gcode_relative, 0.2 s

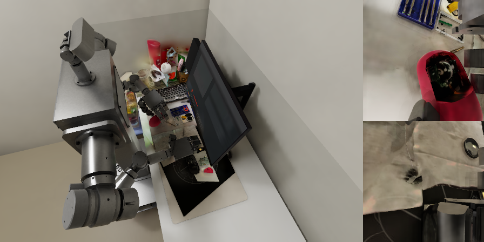R 330 -85 44, 8 46 -89, -91 40 12, 85, tips -59 -45 148, -84 -142 146, -60 -161 144, -6 -90 64. L 223 139 72, -7 -5 -100, 74 -67 -1, 48, tips -57 82 129, -68 144 127, -40 155 127, -11 105 32. Camera 181 -537 973, 16 55 -82, 96 -28 0

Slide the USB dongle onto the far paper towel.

T1 G91 G1 X-0.7 Y-0.4 Z-5.7 A0.4 B-0.1 C0.3 S87.2
T2 G91 G1 X0.0 Y0.0 Z0.0 A0.0 B0.0 C0.0 S46.6
